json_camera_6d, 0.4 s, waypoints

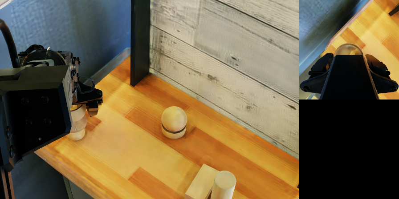R -121 13 756, -3 33 95, 99 -8 6, 55. Camera 671, 0 -63 -78
{"arm": {"position": [-0.121, 0.013, 0.756], "rotation": [-0.095, -0.942, 0.321, 0.995, -0.079, 0.063], "gripper": 0.055}}

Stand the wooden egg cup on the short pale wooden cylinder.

{"arm": {"position": [-0.120, -0.002, 0.727], "rotation": [-0.085, -0.941, 0.327, 0.996, -0.071, 0.055], "gripper": 0.056}}
